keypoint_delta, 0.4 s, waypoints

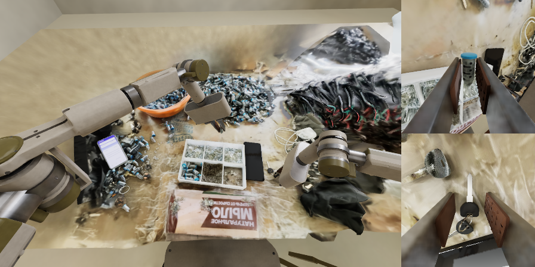R 318 614 194, 0 100 1, -53 1 -85, 35. L 81 520 371, 47 88 -4, 88 -48 -7, 16. Camera 627, -1 83 55, 100 1 0

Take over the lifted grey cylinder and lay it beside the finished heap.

R489424520471499530461495491 L500500500486508501514492499
